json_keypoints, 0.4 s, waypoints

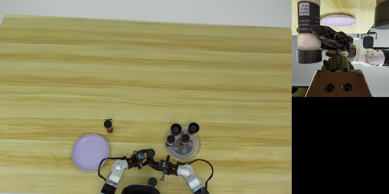R 194 -36 159, 19 93 -32, -98 20 0, 0. L 249 -33 112, 43 -84 -34, 89 46 0, 37. Camera 21 -2 1218, 44 0 -90, 5 -100 2
{"right": {"points": [171.4, -147.0, 197.7, 204.2, -37.8, 158.9, 184.6, -33.8, 158.9]}, "left": {"points": [196.8, 67.6, 152.1, 274.2, -19.5, 111.7, 223.7, -45.8, 111.9]}}

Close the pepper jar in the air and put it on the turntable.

{"right": {"points": [192.9, -146.7, 229.2, 227.0, -37.7, 191.0, 207.4, -33.4, 191.1]}, "left": {"points": [196.9, 67.7, 152.1, 257.8, -28.0, 111.7, 240.1, -37.3, 111.8]}}
